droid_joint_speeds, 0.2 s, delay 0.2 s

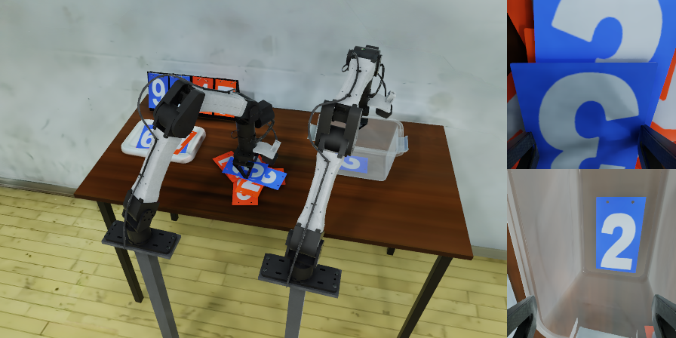R joints -9 132 143 -87 -1 79, 479 -306 188, 24 -3 -97, -97 -3 -24, 86. L joints -31 124 94 -58 4 61, 348 4 24, -2 -7 -100, -100 4 1, 74. Camera -619 -273 943, 71 19 -68, 26 -97 0

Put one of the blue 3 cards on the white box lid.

[0.00, 0.00, 0.00, 0.00, 0.00, 0.00, 0.13, 0.01, -0.30, -0.02, 0.01, 0.03, 0.01, 0.28]
